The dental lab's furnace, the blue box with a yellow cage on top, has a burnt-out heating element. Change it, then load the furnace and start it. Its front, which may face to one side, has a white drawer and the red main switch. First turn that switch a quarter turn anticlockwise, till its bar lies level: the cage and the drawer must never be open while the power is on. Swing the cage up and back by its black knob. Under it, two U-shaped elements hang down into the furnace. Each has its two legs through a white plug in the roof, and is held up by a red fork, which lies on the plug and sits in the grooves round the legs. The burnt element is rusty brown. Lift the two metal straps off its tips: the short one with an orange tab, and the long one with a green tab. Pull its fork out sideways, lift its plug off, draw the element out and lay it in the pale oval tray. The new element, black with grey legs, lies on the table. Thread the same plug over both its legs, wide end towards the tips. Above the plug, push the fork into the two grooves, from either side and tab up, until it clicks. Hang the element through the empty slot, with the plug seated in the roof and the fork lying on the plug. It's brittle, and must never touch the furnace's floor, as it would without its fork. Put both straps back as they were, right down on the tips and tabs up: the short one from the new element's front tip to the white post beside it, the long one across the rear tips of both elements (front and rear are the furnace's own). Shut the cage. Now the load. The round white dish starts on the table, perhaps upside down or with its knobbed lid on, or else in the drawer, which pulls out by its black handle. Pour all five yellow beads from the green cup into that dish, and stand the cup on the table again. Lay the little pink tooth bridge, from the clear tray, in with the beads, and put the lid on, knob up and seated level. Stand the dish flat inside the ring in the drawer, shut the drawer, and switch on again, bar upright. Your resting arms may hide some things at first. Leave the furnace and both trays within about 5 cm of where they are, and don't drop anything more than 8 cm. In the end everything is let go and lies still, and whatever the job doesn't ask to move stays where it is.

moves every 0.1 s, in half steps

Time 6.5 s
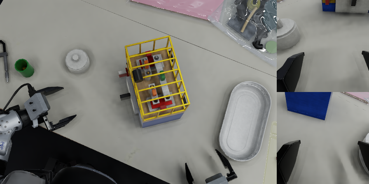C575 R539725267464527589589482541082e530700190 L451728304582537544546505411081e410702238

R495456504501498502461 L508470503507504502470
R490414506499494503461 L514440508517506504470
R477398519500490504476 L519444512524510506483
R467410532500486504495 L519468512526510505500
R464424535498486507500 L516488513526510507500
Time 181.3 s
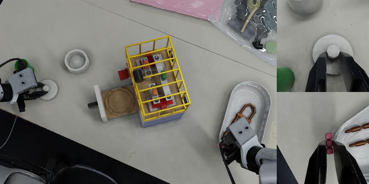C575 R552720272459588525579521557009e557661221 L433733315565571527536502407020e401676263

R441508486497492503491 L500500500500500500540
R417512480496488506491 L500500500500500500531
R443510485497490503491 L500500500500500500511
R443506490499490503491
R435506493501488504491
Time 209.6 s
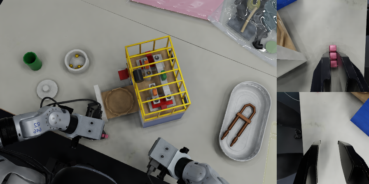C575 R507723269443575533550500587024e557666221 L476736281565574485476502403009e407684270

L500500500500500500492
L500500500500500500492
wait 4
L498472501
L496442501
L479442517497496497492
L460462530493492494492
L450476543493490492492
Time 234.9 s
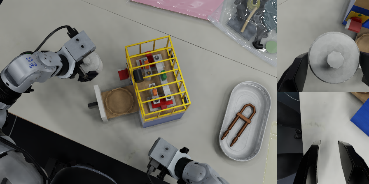C575 R507723269443575533550500587024e557666221 L469708324548582532557499418065e418676284

L554468456506530500490e507476508
L555486453507530502490e511480511
L557504448503530503490
L558510450501530504490
L547522456500524504490
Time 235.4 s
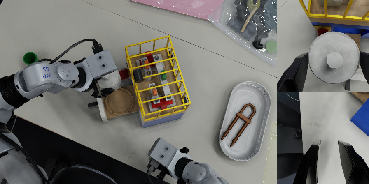C575 R507723269443575533550500587024e557666221 L480706315553581524538503407065e421674287

L537540456497518508490
L533546457495518508490e521506509
L526536467495514508490e514496508
L515534484499506503490
L509536490
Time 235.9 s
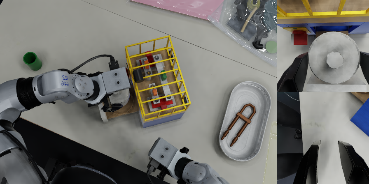C575 R507723269443575533550500587024e557666221 L486716306550585515527501404065e425676289

L506530498499502498490
L508522503
L508518503
L506516504
L506514504
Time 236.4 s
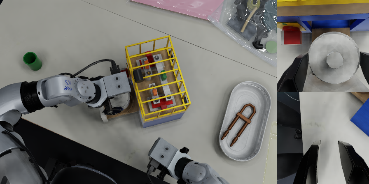C575 R507723269443575533550500587024e557666221 L486722306550585514526501403065e425679288

L505514502
L505514502
L505508502
L505502502
L505498502
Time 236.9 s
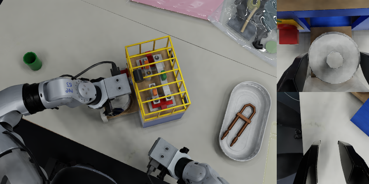C575 R507723269443575533550500587024e557666221 L486724306550585514526501403065e424680287

L505498502
L505498502
L503498503
hold
hold
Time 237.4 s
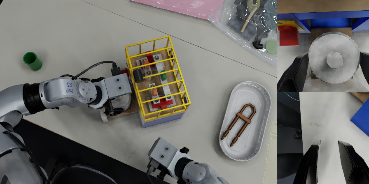C575 R507723269443575533550500587024e557666221 L487724306551585514526501403065e425680287

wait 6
L502506499501500504490
L502512499
L498512501
L494514502
L496518500501500504490
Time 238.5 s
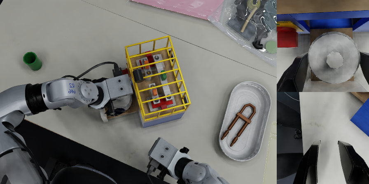C575 R507723269443575533550500587024e557666221 L487726306550585515526502403065e426681288

L497520499
L497514499
L497508499
L499506498
L499504498
